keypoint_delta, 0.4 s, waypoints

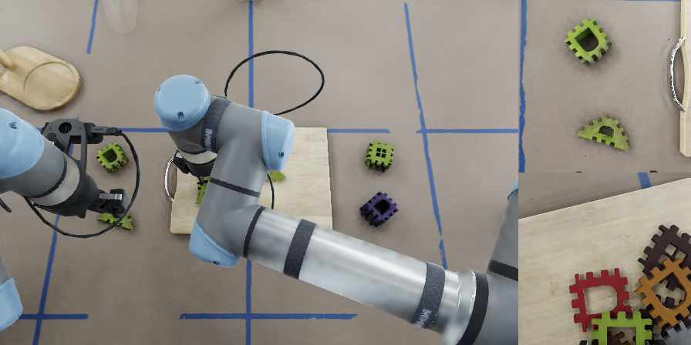R -81 781 271, 7 100 -3, 96 -7 -26, 62. L -280 699 182, 0 100 0, 100 0 0, 61. Camera 815, 1 94 35, 100 -1 0

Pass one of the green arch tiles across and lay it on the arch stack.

R500500501527498493473502508 L500500500504500500495500500
